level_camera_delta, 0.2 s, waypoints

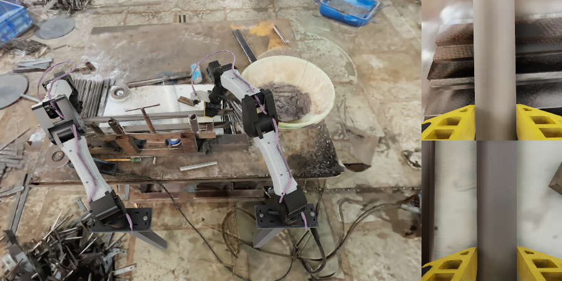R -40 818 648, -43 90 -6, -8 2 100, 31. L -642 821 612, -43 90 -4, -6 2 100, 31. Camera 849, -2 85 52, 100 3 0

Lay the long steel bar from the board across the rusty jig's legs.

R505466497500501500469 L500460494501500500469
